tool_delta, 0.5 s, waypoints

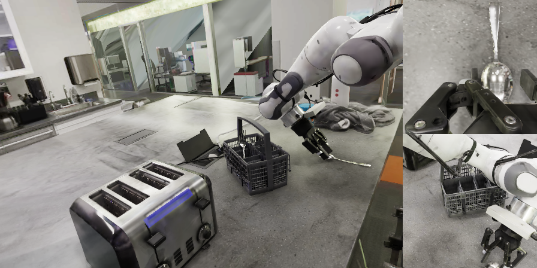R 429 484 886, 53 72 -44, -64 0 -77, 56. Camera 504, -5 36 93, 99 13 0

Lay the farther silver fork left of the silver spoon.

R515526407510495487500
